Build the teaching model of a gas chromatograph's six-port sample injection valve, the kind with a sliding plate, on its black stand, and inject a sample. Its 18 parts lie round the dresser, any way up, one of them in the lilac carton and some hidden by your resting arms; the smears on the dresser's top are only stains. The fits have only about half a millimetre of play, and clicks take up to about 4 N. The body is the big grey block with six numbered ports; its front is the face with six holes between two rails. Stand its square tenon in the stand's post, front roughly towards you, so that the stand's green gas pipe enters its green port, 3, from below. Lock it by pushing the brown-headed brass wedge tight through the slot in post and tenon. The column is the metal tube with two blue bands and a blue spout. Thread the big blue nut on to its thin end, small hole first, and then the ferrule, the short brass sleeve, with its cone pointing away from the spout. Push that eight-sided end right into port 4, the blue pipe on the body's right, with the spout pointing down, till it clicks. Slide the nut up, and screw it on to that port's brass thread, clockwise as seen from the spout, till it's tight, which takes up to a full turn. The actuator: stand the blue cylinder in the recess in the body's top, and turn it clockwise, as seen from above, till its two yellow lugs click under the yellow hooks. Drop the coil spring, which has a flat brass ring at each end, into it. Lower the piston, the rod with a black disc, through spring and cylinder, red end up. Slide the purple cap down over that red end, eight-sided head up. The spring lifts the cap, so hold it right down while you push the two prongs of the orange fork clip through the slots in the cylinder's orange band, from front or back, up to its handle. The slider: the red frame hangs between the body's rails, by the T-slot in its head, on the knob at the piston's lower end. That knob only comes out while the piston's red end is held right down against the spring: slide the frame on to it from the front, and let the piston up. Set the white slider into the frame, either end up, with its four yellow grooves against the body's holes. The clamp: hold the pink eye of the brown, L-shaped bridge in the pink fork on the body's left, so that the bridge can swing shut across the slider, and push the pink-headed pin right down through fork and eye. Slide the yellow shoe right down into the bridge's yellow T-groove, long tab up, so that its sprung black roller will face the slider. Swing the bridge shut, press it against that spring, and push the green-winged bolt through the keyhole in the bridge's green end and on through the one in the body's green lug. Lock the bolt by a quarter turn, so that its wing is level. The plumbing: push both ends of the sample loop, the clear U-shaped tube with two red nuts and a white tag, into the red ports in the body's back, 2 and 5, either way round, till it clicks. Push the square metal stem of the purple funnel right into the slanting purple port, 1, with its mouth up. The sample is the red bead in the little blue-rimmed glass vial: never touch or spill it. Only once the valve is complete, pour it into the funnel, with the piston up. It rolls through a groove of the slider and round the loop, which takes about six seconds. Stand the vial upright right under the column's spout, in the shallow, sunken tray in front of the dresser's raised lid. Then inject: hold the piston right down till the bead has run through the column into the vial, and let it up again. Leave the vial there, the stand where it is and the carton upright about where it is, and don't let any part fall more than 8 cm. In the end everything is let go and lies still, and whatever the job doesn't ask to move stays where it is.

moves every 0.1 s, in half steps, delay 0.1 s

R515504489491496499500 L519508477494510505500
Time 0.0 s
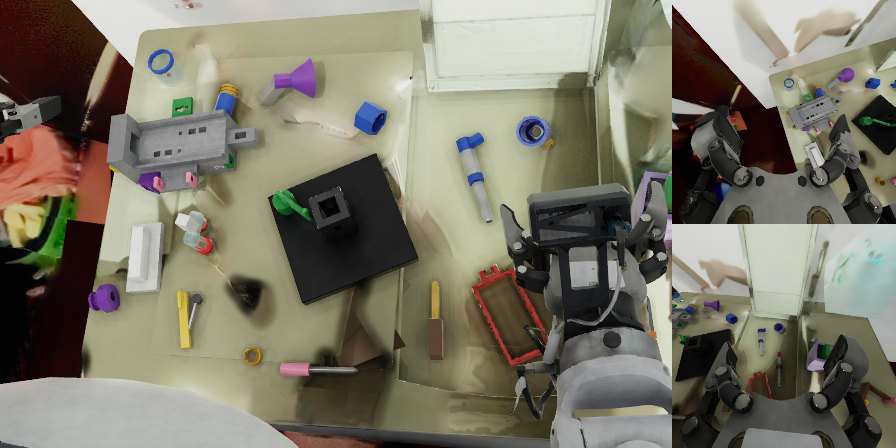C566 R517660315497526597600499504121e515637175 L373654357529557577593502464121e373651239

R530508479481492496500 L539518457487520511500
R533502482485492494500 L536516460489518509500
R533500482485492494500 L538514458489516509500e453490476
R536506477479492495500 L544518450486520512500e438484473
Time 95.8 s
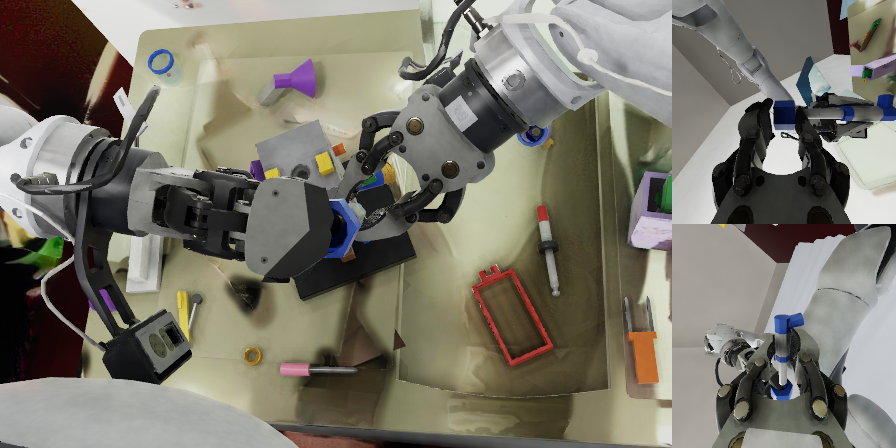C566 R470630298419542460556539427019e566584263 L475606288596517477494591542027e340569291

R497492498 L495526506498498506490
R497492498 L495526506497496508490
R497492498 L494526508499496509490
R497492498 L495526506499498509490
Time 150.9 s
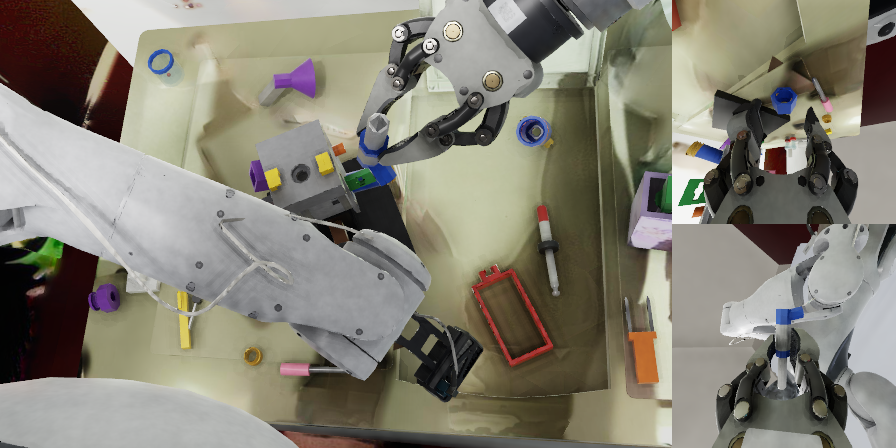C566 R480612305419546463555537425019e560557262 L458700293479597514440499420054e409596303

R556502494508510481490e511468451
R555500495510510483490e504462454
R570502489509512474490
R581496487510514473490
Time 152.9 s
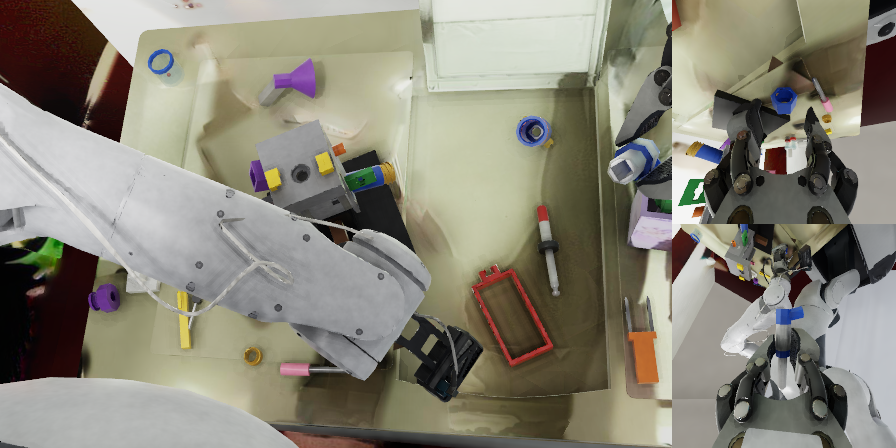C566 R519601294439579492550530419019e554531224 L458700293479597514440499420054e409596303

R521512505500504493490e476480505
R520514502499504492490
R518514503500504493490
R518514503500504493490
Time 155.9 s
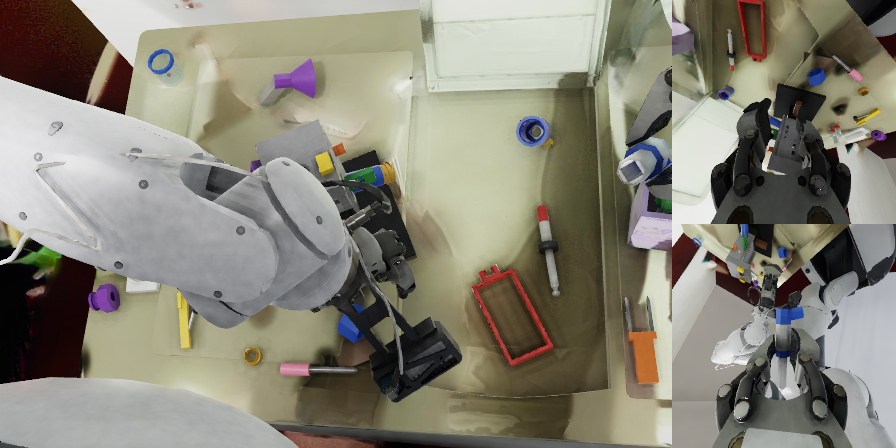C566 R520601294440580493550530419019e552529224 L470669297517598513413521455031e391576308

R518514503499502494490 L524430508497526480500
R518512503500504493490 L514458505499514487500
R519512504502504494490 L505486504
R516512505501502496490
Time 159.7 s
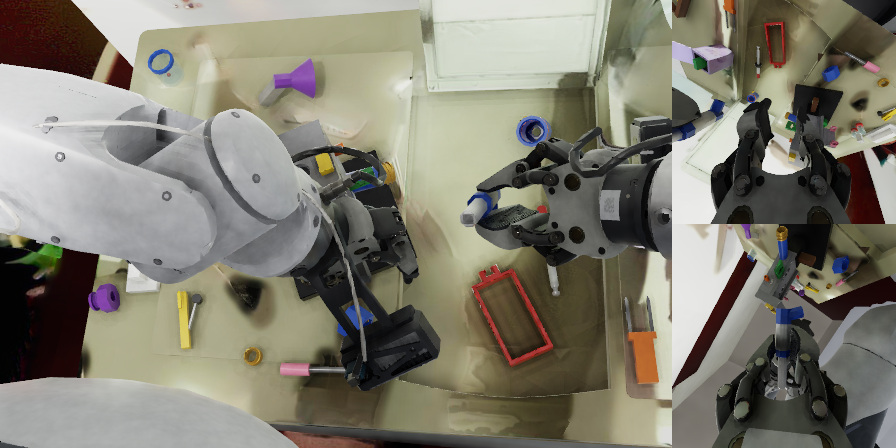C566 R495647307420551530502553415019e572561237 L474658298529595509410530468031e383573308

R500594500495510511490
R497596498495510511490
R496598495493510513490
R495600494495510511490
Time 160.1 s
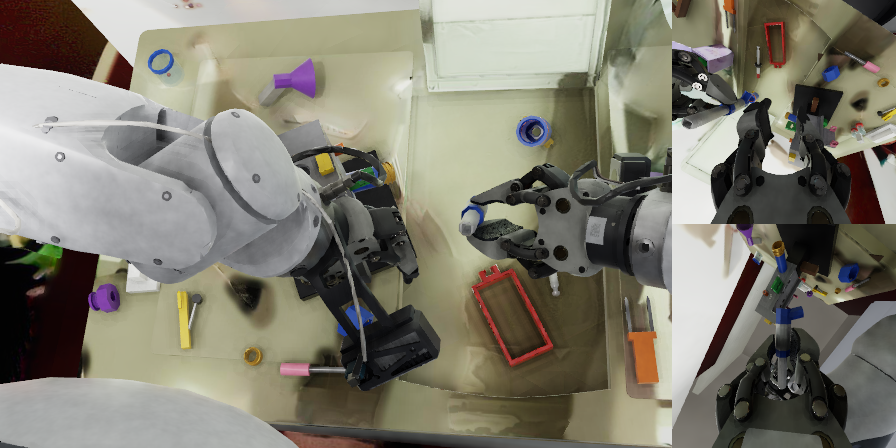C566 R493660310416541536489553416019e574574245 L474658298529595509410530468031e383573308

R487600493496510509490
R480592490497510508490
R479582488499508504490e483566534
R485566487499506502490e488552521
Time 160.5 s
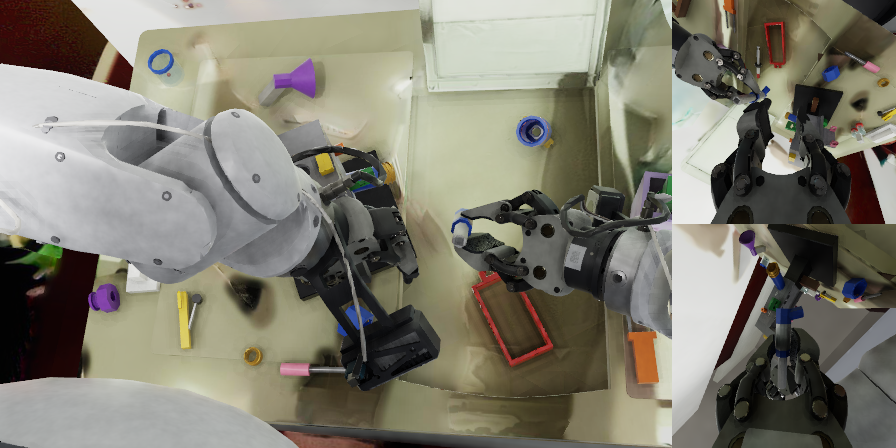C566 R489674312416531544476552418019e570586255 L474658298529595509410530468031e383573308

R483540490501506498490
R478522489505504494490
R477514488505504494490
R481514489505504494490
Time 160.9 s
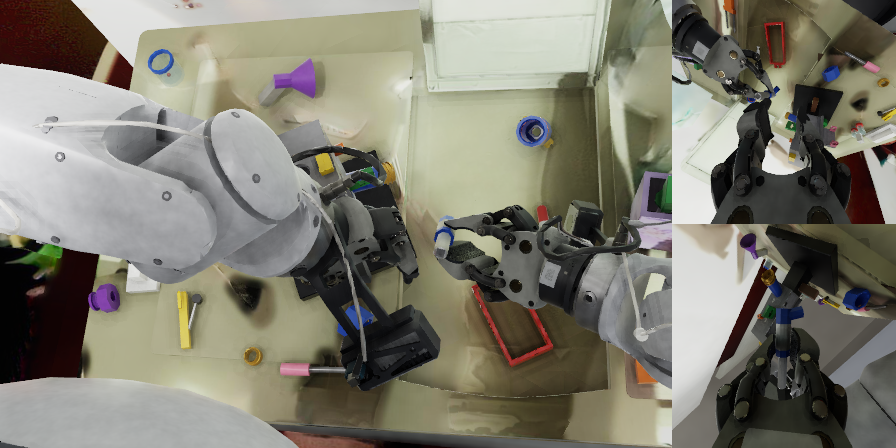C566 R485678312418528549472555421019e569592258 L474658298529595509410530468031e383573308

R485516489503502492490
R488516489502502494490
R489514492502502494490
R490516490502502494490
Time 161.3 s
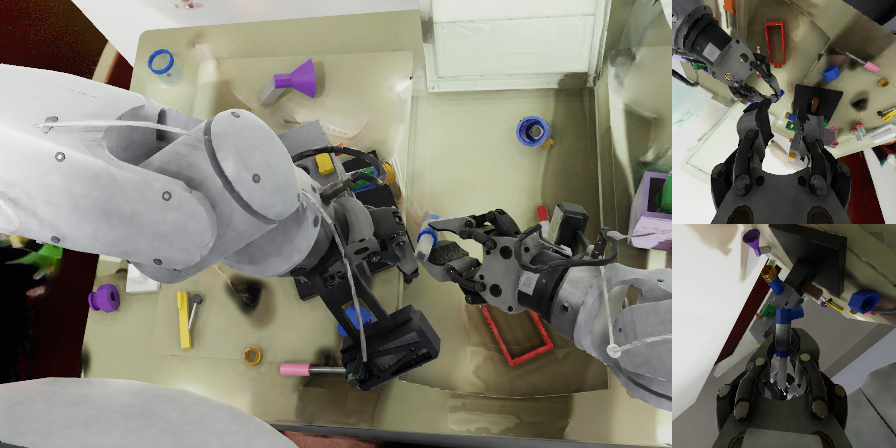C566 R481677312419527553470558425019e568593260 L474658298529595509410530468031e383573308

R490514490502502494490
R495516489
R501516491
R506516492
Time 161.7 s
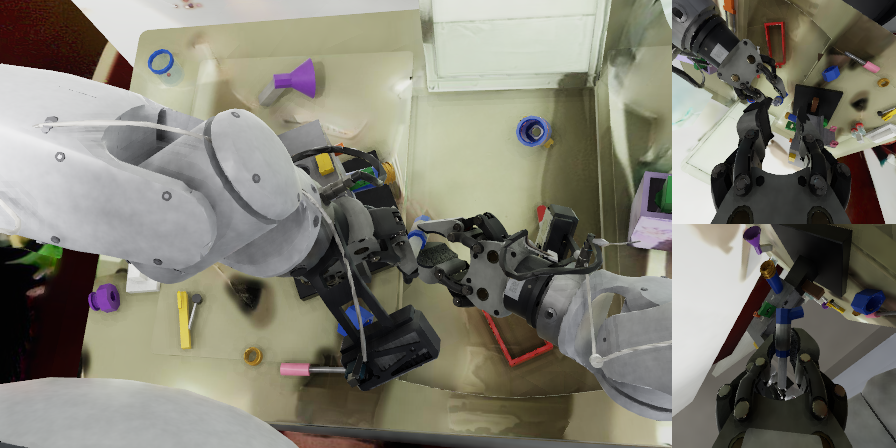C566 R479677312420526554469560426019e567594260 L474658298529595509410530468031e383573308

R506518492
R506518492
R506518492
R507516493
R507516493
R505512496
R505512496
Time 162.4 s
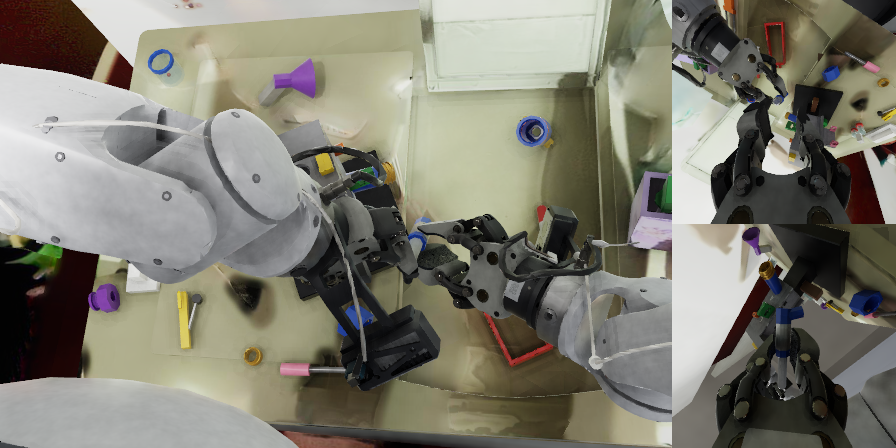C566 R479677311420527554470560426019e567594261 L474658298529595509410530468031e383574308

R506512495
R505512494
R504512495
R504512495
R505512494
R506512495
R505510496
R505510496
R505512496 L510510507497502500500
R506512495 L519518514494502498500
R505510494 L515514511
R504510495 L511516505e516490499
R504510495 L512520504e520486500
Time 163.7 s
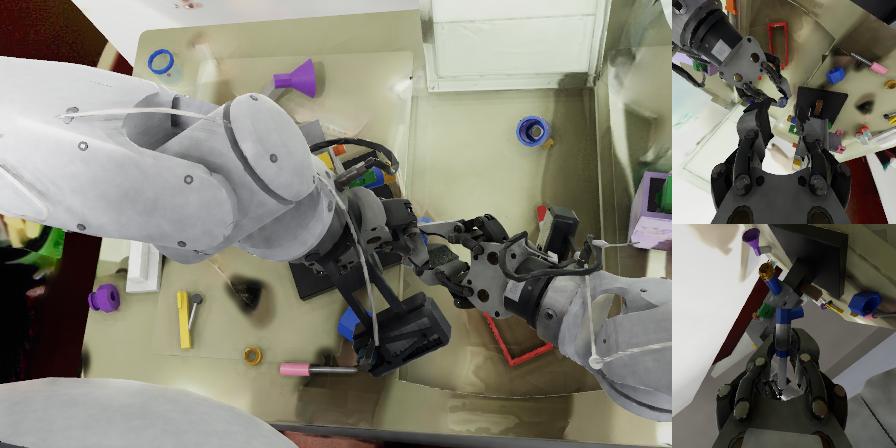C566 R479678311420527554470560426019e567594261 L477661300530595506410530467031e384576308

R505510496 L509520509500502500500
R505510496 L504512505
R505510496 L502512501
R505512494 L503512500e516486499
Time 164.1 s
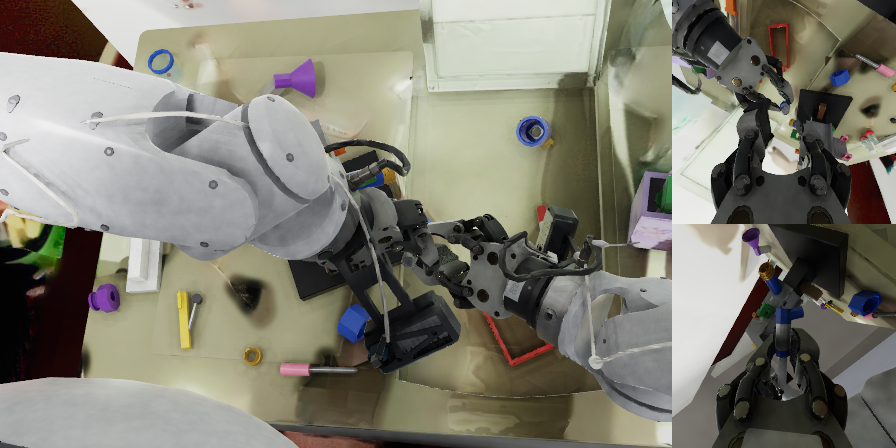C566 R479678311420527554470560426019e567594261 L478664301530595505410530468031e387575308

R505512494 L506514499e518484498
R504508495 L505514504
R504508498 L503514502
R504508498 L503510500
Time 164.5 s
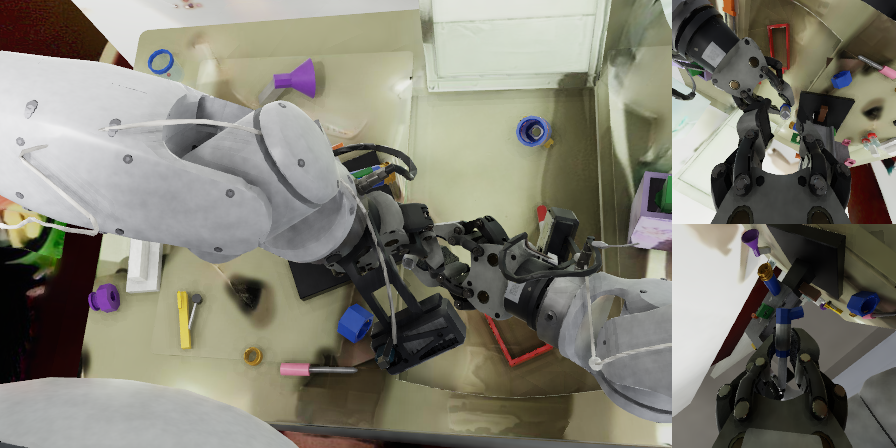C566 R479678311420527554470560426019e567594261 L479667301530595505410530468031e389574308

R504506498 L501504498
R502506497 L502502501e506490499
R502506497 Le506490499
R502506497
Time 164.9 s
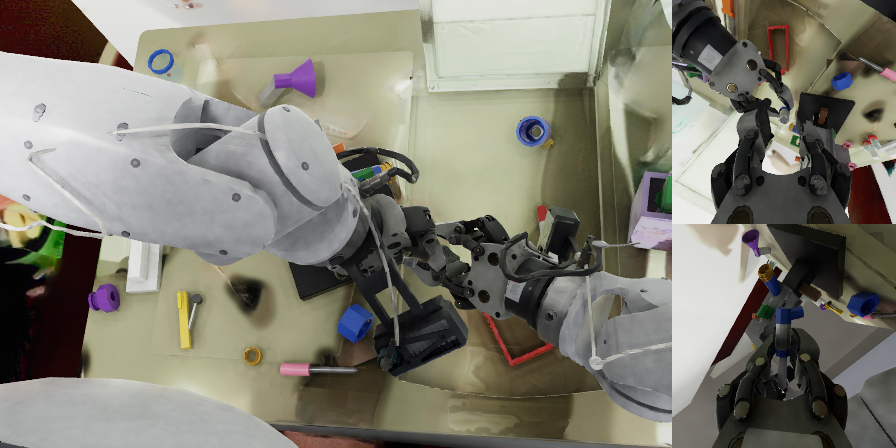C566 R479678311421528554470560426019e567594261 L479668301530595505410530468031e390574308

R502506497
R502506497
R501504498
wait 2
L500500500500500500469
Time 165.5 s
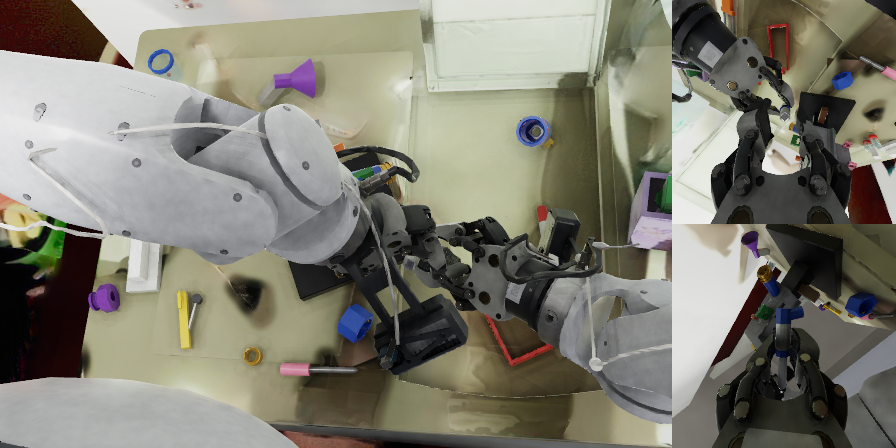C566 R479679311421528554471560426019e567594261 L480668301530595505410530468031e390573308

L500500500500500500469
L500500500500500500482
L500498500500500500487
L500498500500500500487
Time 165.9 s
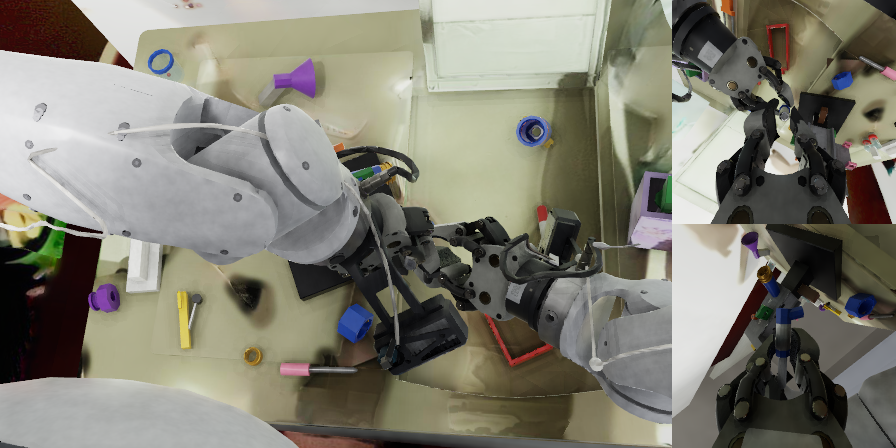C566 R479679311421528554471560426019e567594261 L479668301530595505410530468014e390573308

L500500500500500500487
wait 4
R501500498500500500515
R501500498500500500515
R500500500500500500512
hold
hold
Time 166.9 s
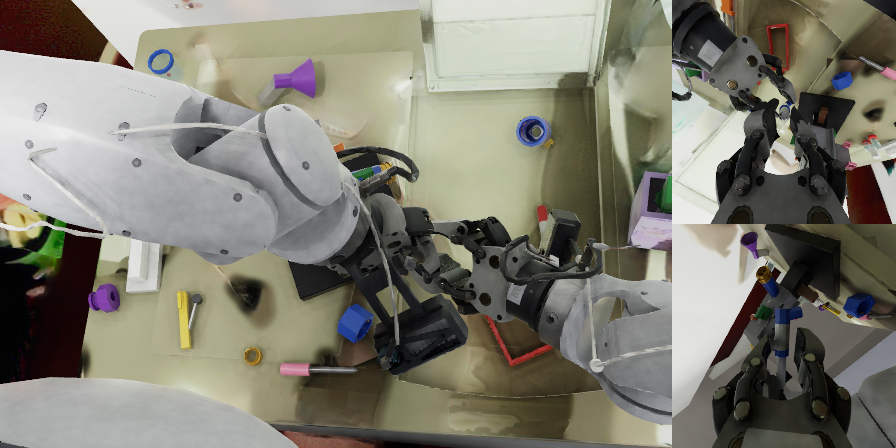C566 R479679311421528554471560425033e567594260 L479668301530595505410530468014e390573308

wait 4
R513496492500490500500
R525492486498484499500
R532494493500488497500
R519496501498480496500
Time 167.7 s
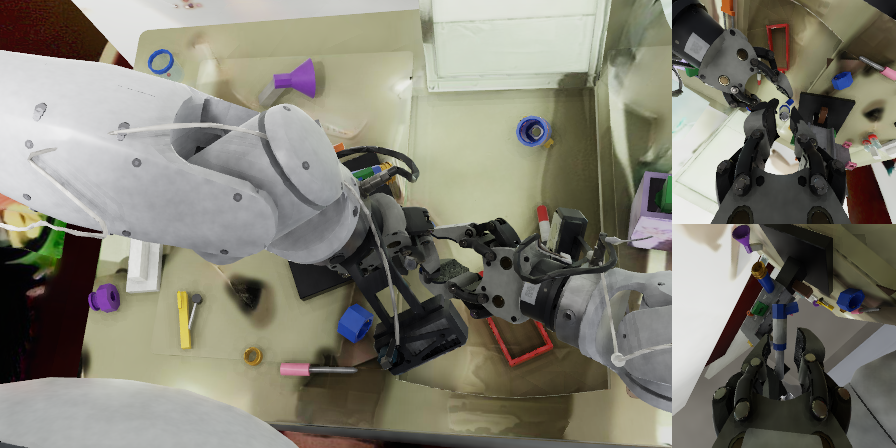C566 R482678309417529547477559423033e568592260 L479668301530595505410530468014e390573308

R508502506495468496500
R505502514498464496500
R502502514499466494500
R501502513496466495500
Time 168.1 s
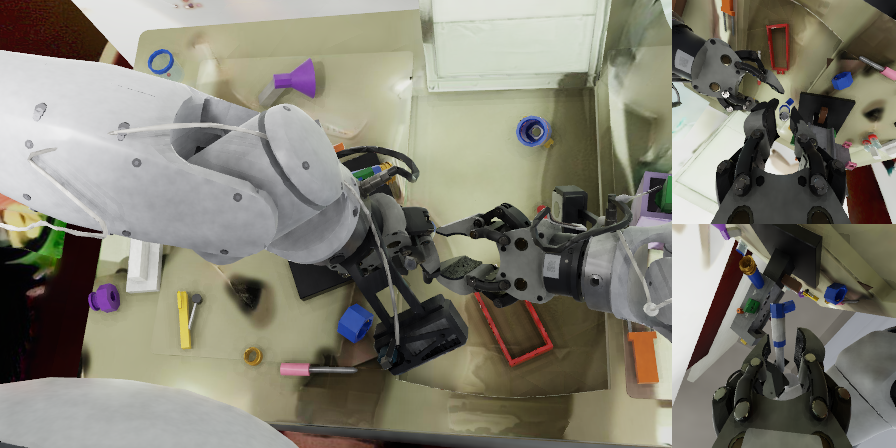C566 R483679308409532527496556417033e565589264 L479668301530595505410530468014e390573308

R502502511496464495500
R503504512498464496500
R502506511496464495500e464514540
R500508510496464495500e459518540
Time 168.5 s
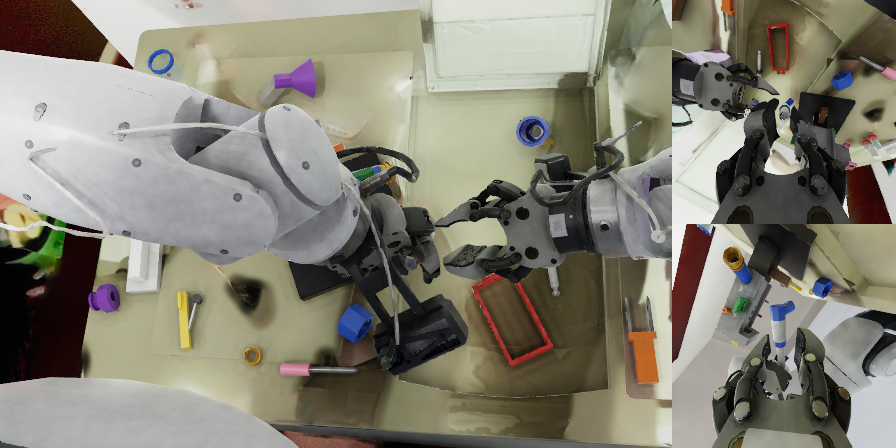C566 R484679310407535501519553417033e558589273 L479668301530595505410530468014e390573308

R499504512498466496500
R499506509496464495500
R499506509496464495500
R497506508498478496500
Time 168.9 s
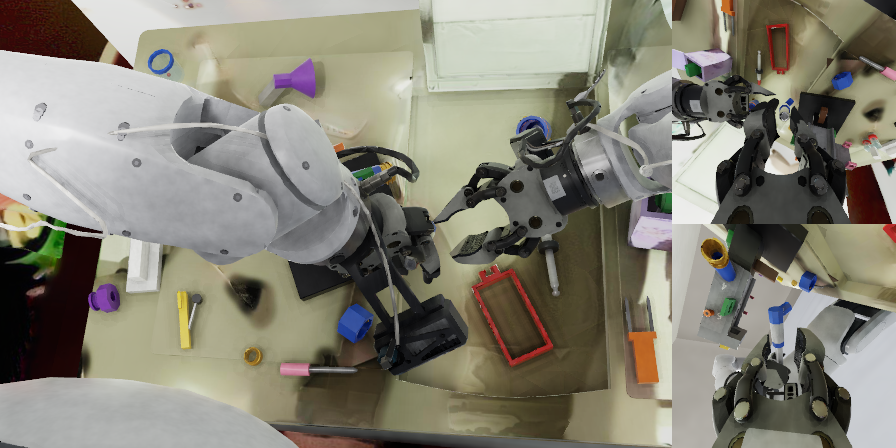C566 R485680311410538476541549423033e550593280 L479668301530595505410530468014e390573308

R496506505500494497500
hold
hold
hold
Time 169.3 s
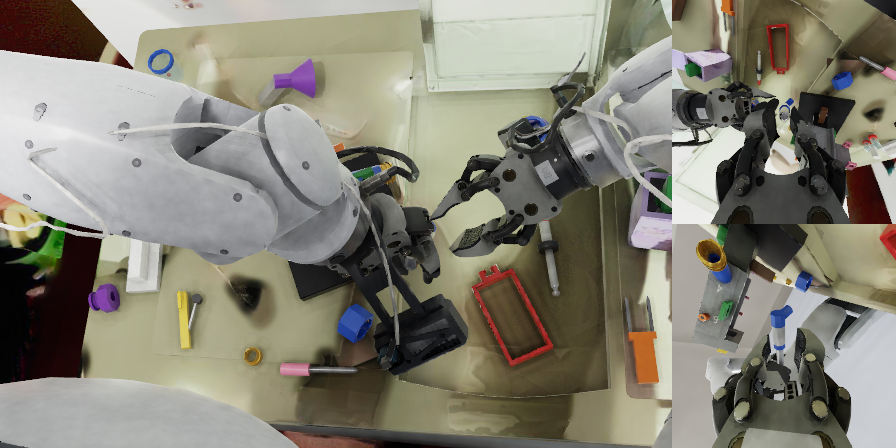C566 R484680312413539471546548426033e545594283 L479668301530595505410530468014e390573308

R491500496500502503500
R484500495
R481498496499502504500
R487498498
R488500496
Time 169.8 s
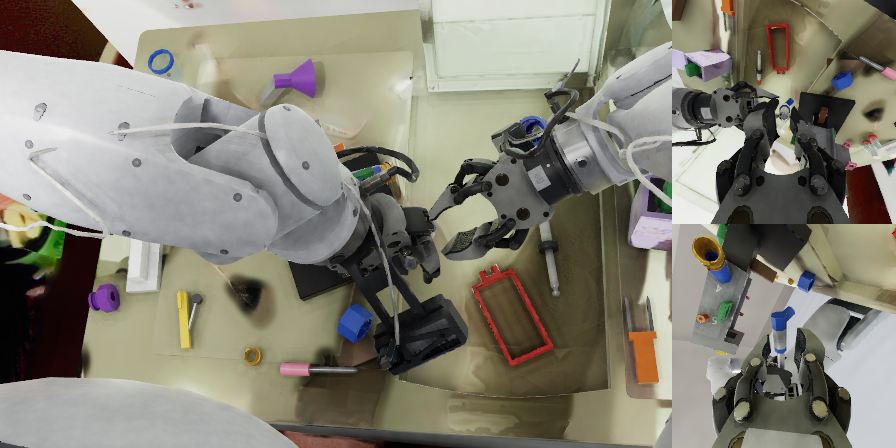C566 R482680311412537472544549425033e546595283 L479668301530595505410530468014e390573308

R487502498
R484504498
R484504495e506508495
R486502495e507508493
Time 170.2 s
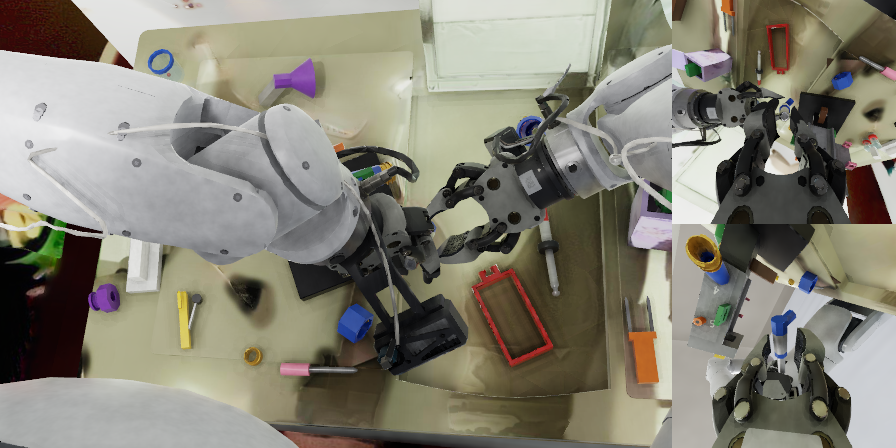C566 R480681311412537472545549425033e545595283 L479668301530595505410530468014e390573308

R494498498
hold
hold
hold
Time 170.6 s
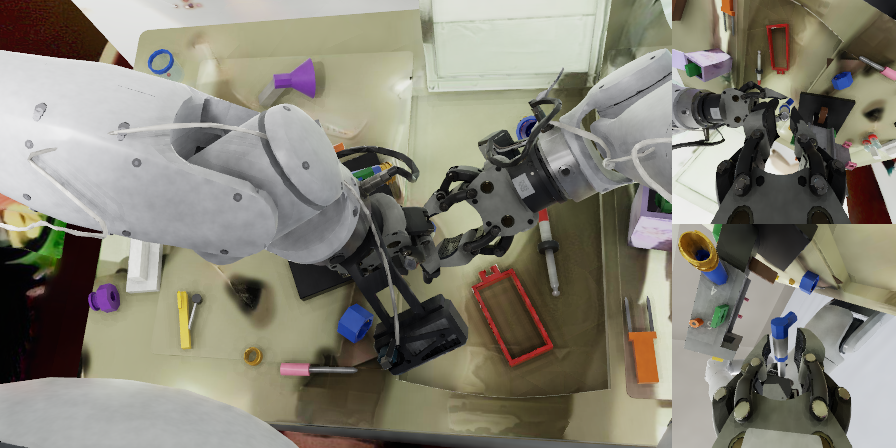C566 R478681310411537472544549425033e546596282 L479668301530595505410530468014e390573308

R500500500500500500468
R500500500500500500468
R500500500500500500480
R501502498500500500482
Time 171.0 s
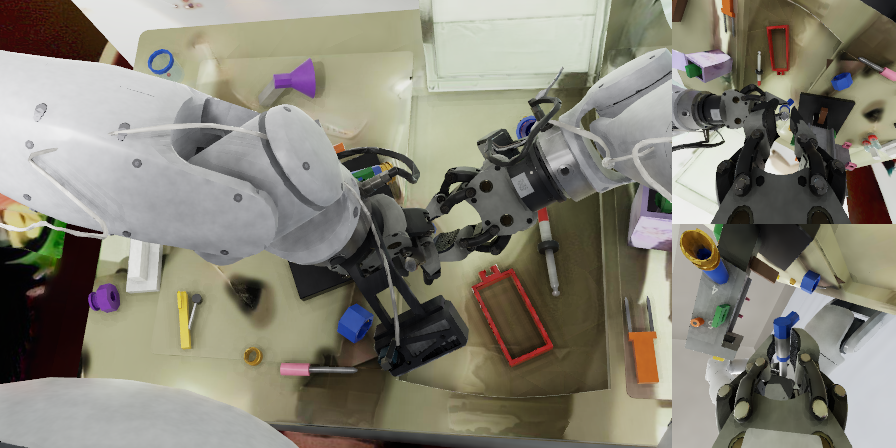C566 R478681310411537472544550425020e546596282 L480668301530595505410530468014e390573308

R501502498500500500482
R501502498500500500482
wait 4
L500500500500498500519
L500500500500498500519
L501500498500500500515
R496496505 L501500496
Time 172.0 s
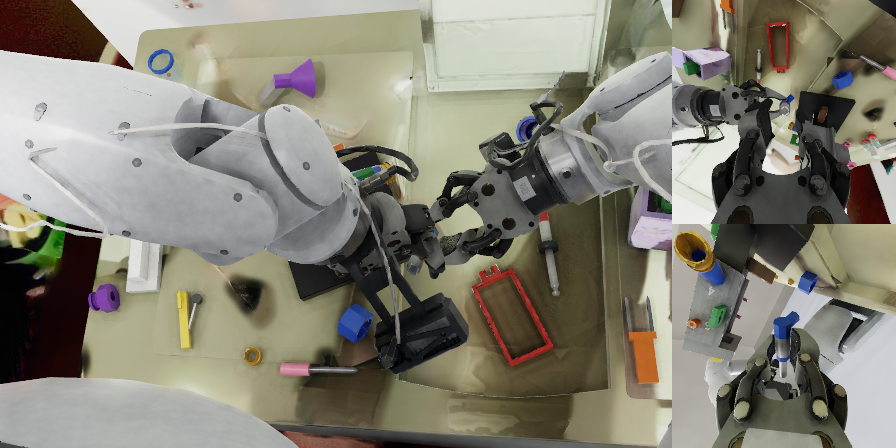C566 R479682310411537472544549425020e546596282 L479668301530595506410530467030e390573308

R496496505 L501500496
R498496503 L502500494
R498496503 L502500494
R498496503 L502500494
R498496503 L502500494
R498496503 L489462492
R498498503 L477424491
L486442499
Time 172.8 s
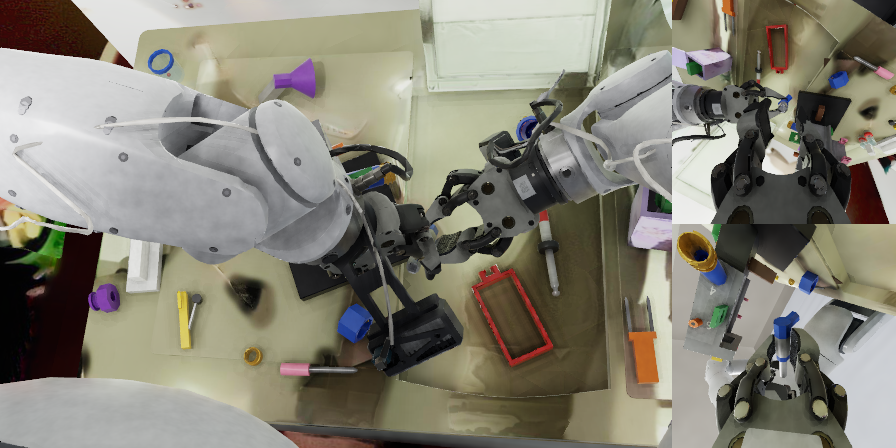C566 R478682310411537472544549425020e546596282 L478663300529595505410529467031e389571308

L497480500
L498502496
L498502496
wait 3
R537474514502502494490
R574446527504504488490
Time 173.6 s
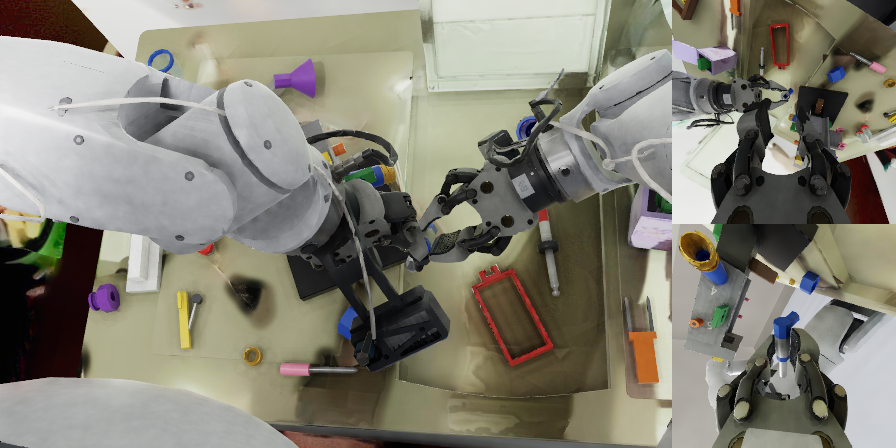C566 R479681310411537472544549425020e547595282 L477658300530595506410530468031e386567307

R597432540506506485490
R595430539506506485490
R557458524506504492490e529470477
R520486510e516494485
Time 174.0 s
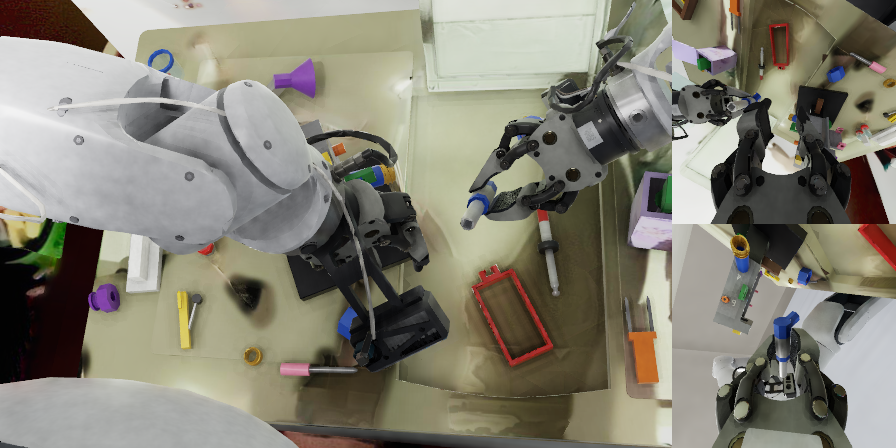C566 R495669317415546476547547425020e553585278 L477658300530595506410530468031e386567307

hold
hold
hold
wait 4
L488528496501490508520
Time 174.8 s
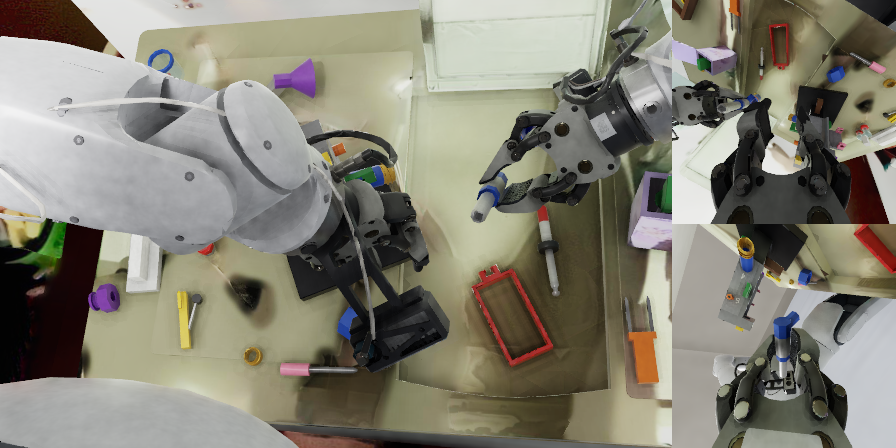C566 R497668317415547477546548425020e554584277 L477658300530595506410530468031e386567307

L476556492501478516520
L484544491501484513513
L485542494502484511500
L479554495504476515500
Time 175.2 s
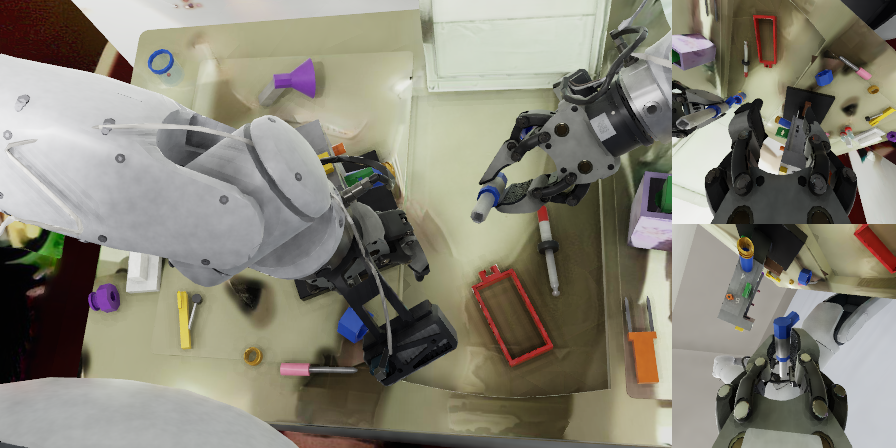C566 R497668317415547477546547425020e554584277 L473666299521597509413523457051e391569308

L481544492501484513500
L483544493501486513500e522534501
L478556496504476515500e527544500
L485546489500484510500
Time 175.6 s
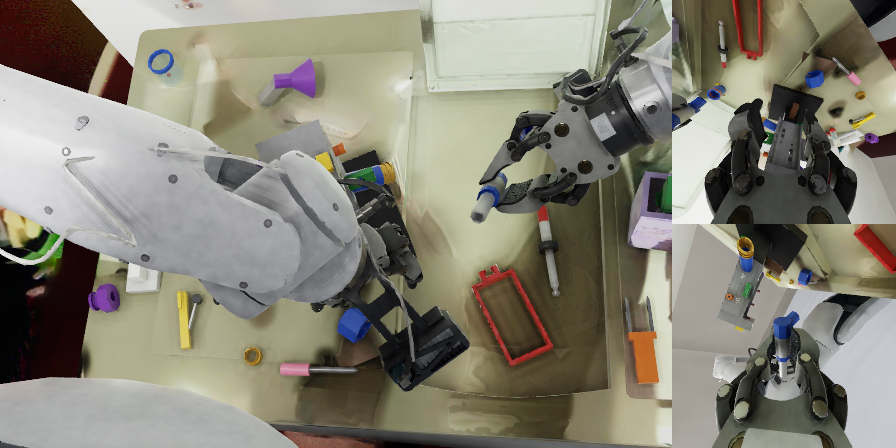C566 R497668317415547477546547425020e554584277 L468676298509599513418515445051e396574307

L484544491499484512500
L478556496503476517500
L483544493502484511500
L486540492500486510500
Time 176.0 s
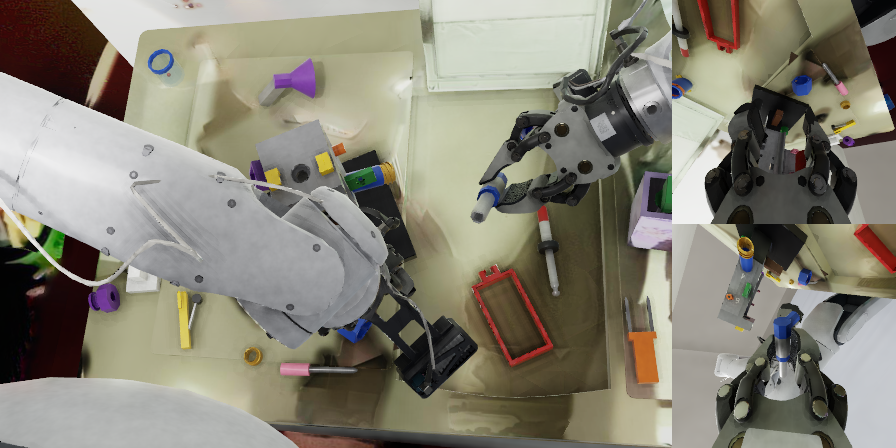C566 R497668317415547477546547425020e554584277 L464686296498599514425508435051e402581307

L484542495503482512500
L483544493503484512500
L491526496500490507500e506532495
L493520500501492506500e502528497
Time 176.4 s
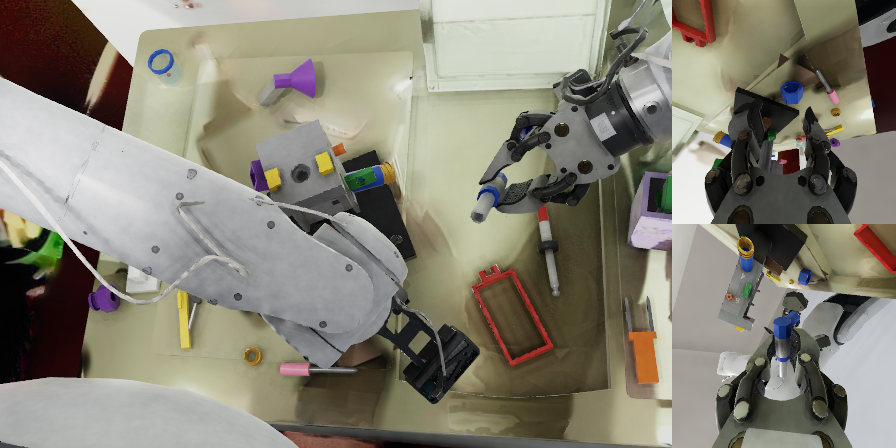C566 R497668317415547477546547425020e554584277 L461694294489598514432503427051e406587305

L496522499501490506500
L495522496501490506500
L494518498502492504500
L496514499500494503500
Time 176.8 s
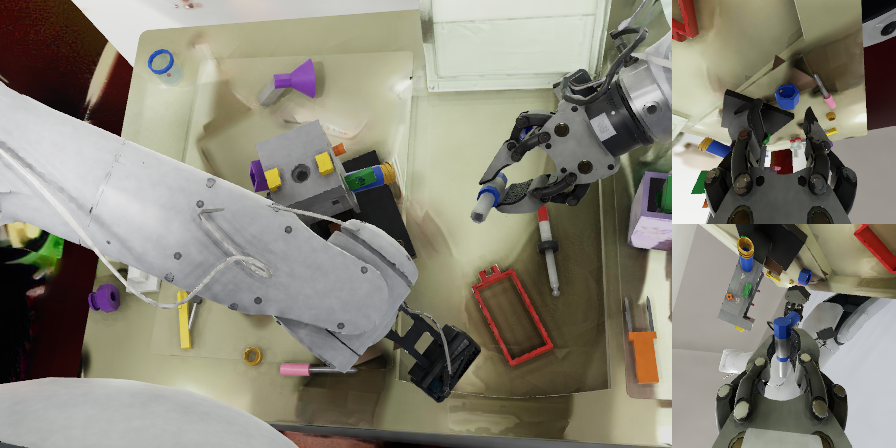C566 R497668317415547477546547425020e554584277 L459698294484598514436501423051e407592304

L496514499500494503500
L496514502502494504500
L496514499501494506500
L497510500
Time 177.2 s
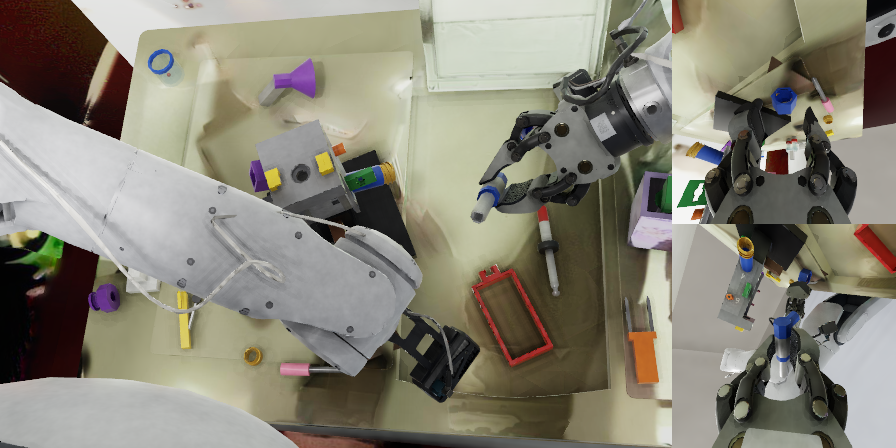C566 R497668317415547477546547425020e554584277 L458701293481597513439499421051e408594304

L499504502
hold
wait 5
L499514504
L495524506
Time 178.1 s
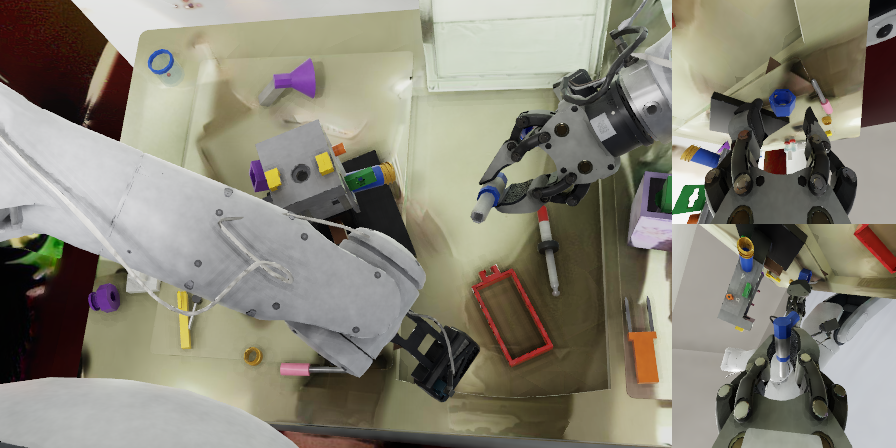C566 R497668317415547477546547425020e554584277 L458702294480597513440499420051e409595303

L493528503502502501500
L497516500
L500514497
L499514502
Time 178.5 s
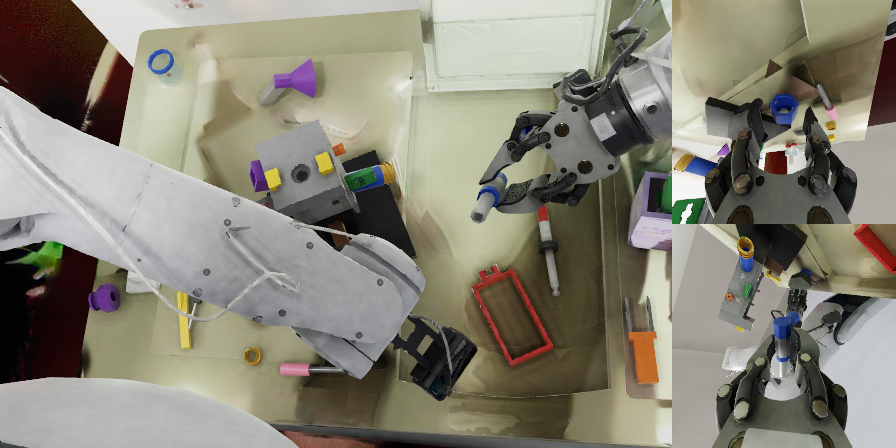C566 R497668317415547477546547425020e554584277 L457706295480597515440499420051e409597302

L497516500
L497514500
L497516500
L497514500e494520495
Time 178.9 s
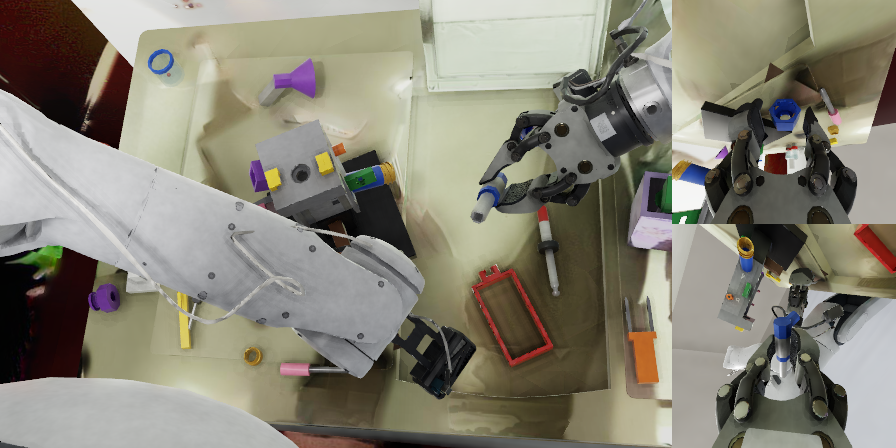C566 R497668317415547477546547425020e554584277 L456709295480597515440500420051e409599302

L498508499e495518496
L500504497
hold
hold
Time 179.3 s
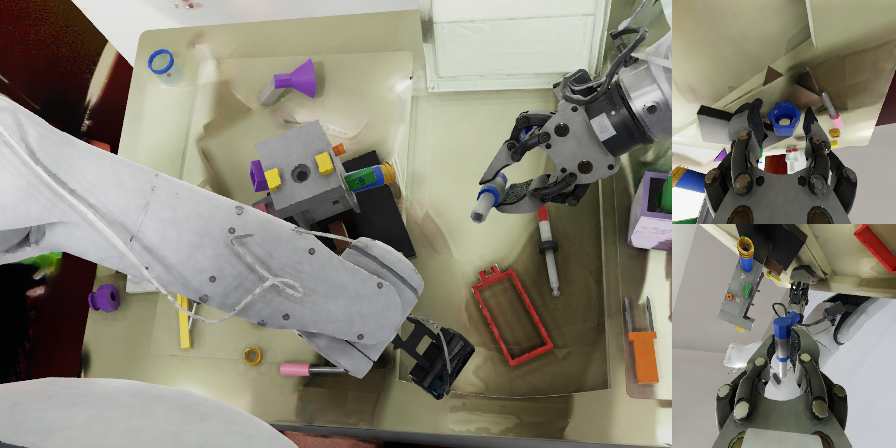C566 R497668317415547477546547425020e554584277 L456710295480597515440499420051e409601301

hold
L501500498499500502460
L501500498499500502460
L501500498500500500460
L501500498500500500460
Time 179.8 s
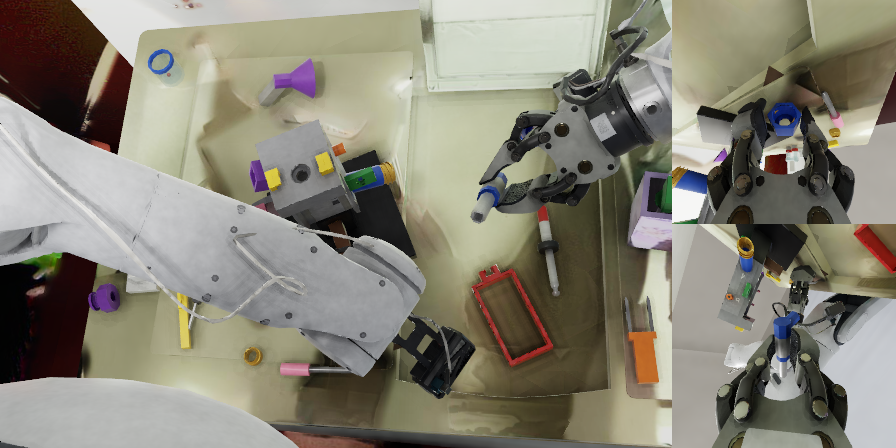C566 R497668317415547477546547425020e554584277 L456710295479597514440499420043e409601301

L501500498500500500460
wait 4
L501470498500502497490
L504440498496504495490
L506432505496504495490
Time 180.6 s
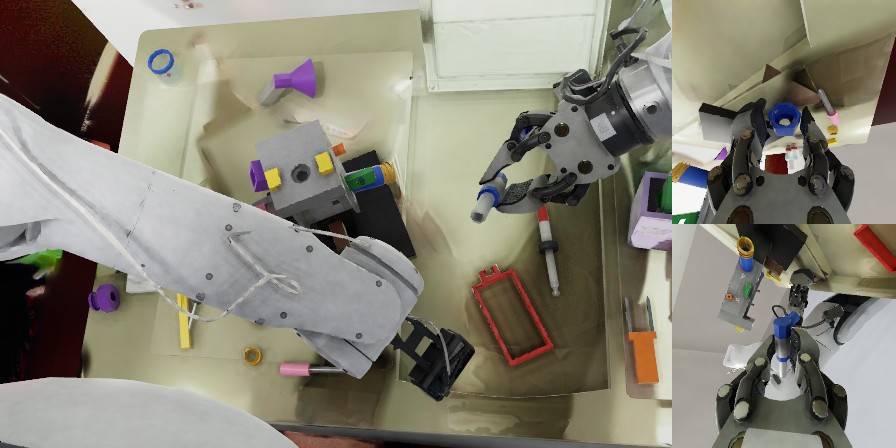C566 R497668317415547477546547425020e554584277 L456707294480597514439499421043e407599302

L513434507494510488490
L519432504488516479490
L523428506486518475490
L524428508486518475490
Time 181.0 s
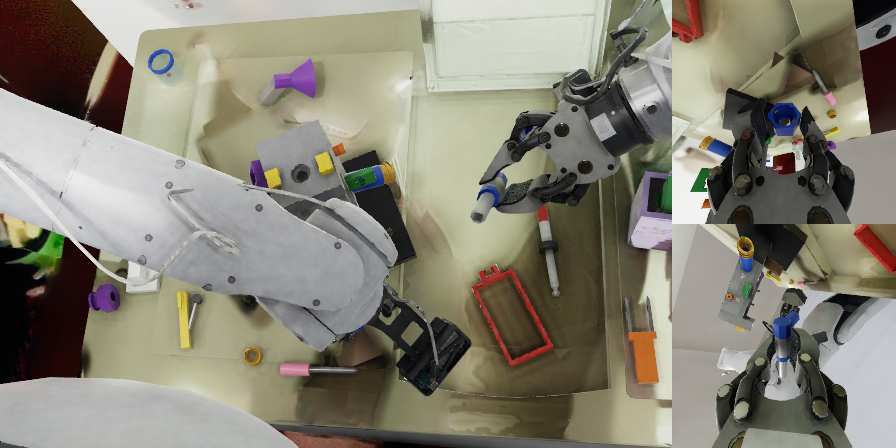C566 R497668317415547477546547425020e554584277 L459694295491599508433500426043e400590306

L524430505486518475490
L523430506486518475490e438482507
L523430506486516475490e439488503
L525432503486516475490
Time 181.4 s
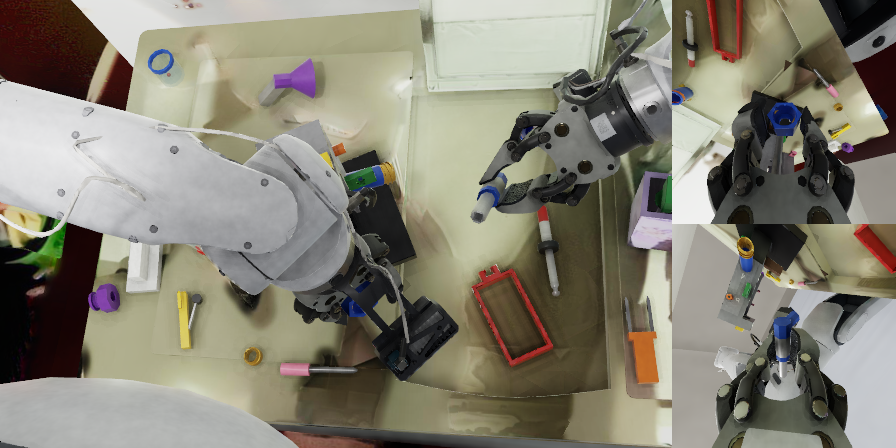C566 R497668317415547477546547425020e554584277 L464680296509600497423505436043e388584308

L523432502486518475490
L524430505486516475490
Re507506493 L523430506486516475490
Re507506493 L524430505486518475490
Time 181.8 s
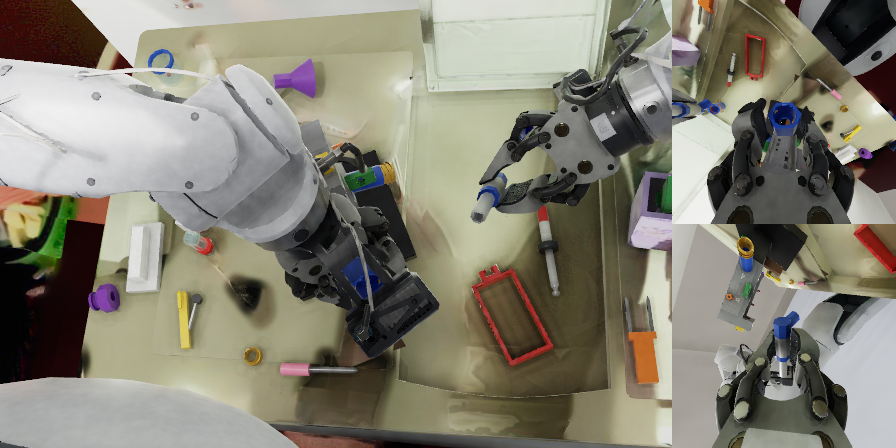C566 R497668317415547477547547425020e555584277 L469666295526595483417513445043e378582308

L524432508485516477490
L524432508485516477490e482486497
L524432508484516474490e490462497
L520432510488516476490
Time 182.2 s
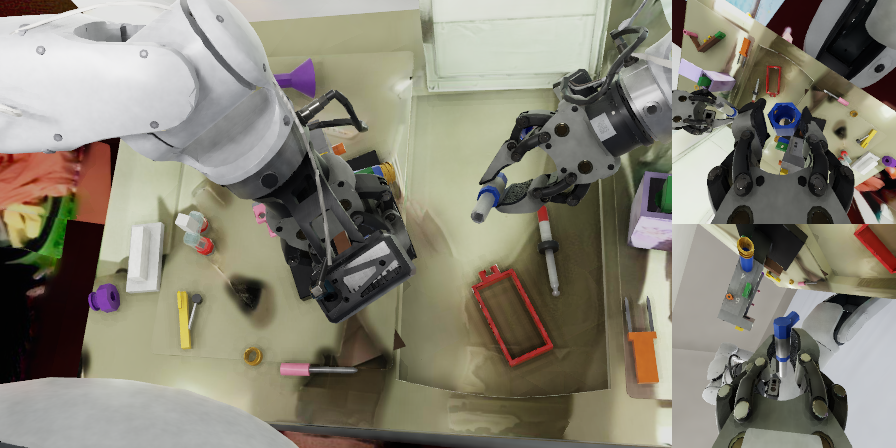C566 R497668317415547477546548425020e555585276 L475652295539586468414522455043e374581308

L517436510486516478490
L520434507486516478490e506464499
R474460496497498498490 L520436510486516478490e510474500
R447420491494496495490 L520436510486518478490
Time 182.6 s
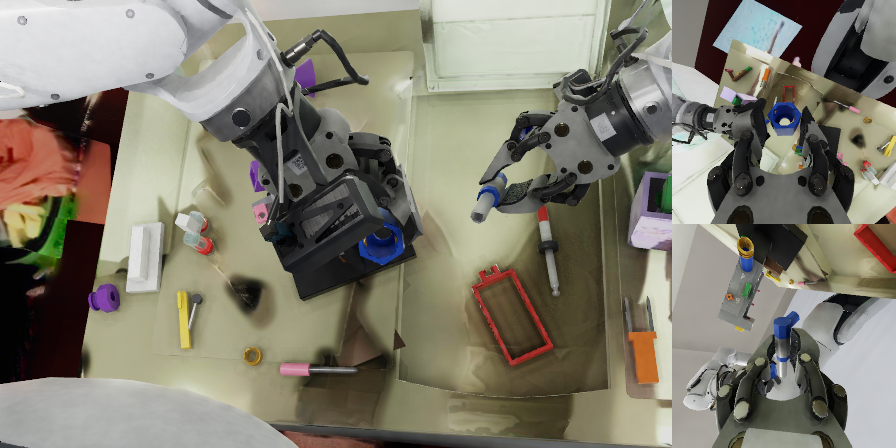C566 R496667317415547476547546425020e556584276 L479638296548574453413533463043e374574307

R449416495497496498490 L516460512492512484490
R468444499500496497490e509472487 L512482511494506491490
R481466499e508488489 L508492506496504495490e516470499
R483470500 L505494506498502496490e517458497
